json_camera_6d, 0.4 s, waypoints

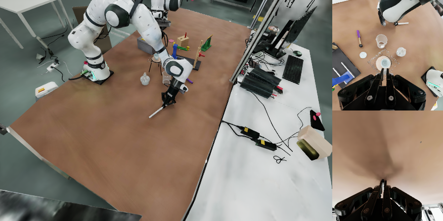R -17 -32 1079, -47 79 39, 70 60 -38, 8. L -77 -509 1142, -7 84 54, -85 23 -47, 12. Camera 876, 7 -58 -81
{"right": {"position": [-0.017, -0.032, 1.079], "rotation": [0.541, -0.097, 0.836, 0.699, 0.604, -0.382], "gripper": 0.008}, "left": {"position": [-0.077, -0.509, 1.142], "rotation": [0.521, 0.492, -0.698, -0.850, 0.230, -0.473], "gripper": 0.012}}

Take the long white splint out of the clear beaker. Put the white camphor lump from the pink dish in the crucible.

{"right": {"position": [-0.019, -0.035, 1.081], "rotation": [0.542, -0.098, 0.834, 0.695, 0.611, -0.380], "gripper": 0.000}, "left": {"position": [-0.074, -0.477, 1.146], "rotation": [0.478, 0.510, -0.715, -0.875, 0.202, -0.441], "gripper": 0.000}}
